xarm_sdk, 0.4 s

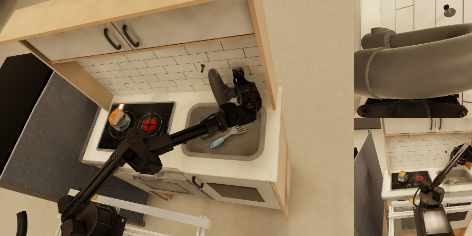R 450 -302 152, 83 36 -42, 44 2 90, 52. Camera 24 -500 767, 39 46 -80, 25 -88 -40
arm.set_servo_cartesian([449.6, -301.5, 152.2, 115.2, -8.4, 109.3])
arm.set_gripper_position(850)

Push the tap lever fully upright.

arm.set_servo_cartesian([427.8, -297.1, 157.5, 118.5, -9.0, 109.5])
